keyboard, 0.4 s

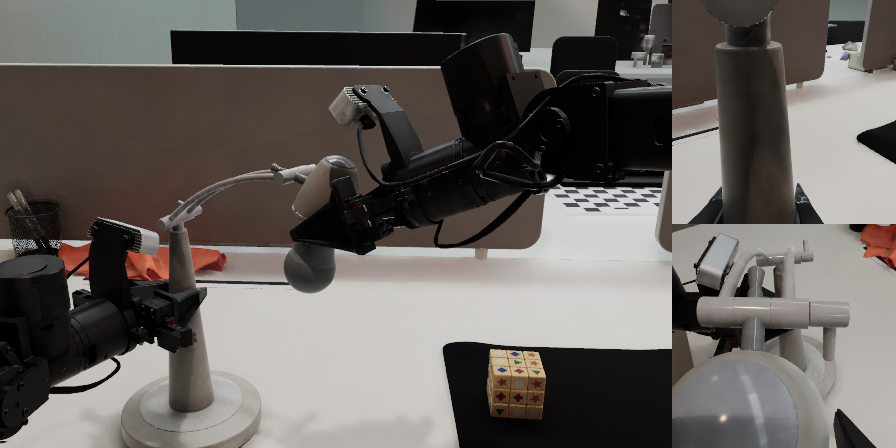R -8 210 591, -82 44 37, 46 12 88, 77. L -162 320 685, 58 0 82, 82 0 -58, 31. Camera 483, 0 33 94, 100 0 0

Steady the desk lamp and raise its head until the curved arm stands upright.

R> a4 f29 s2 i14 e2 j18 L> x31
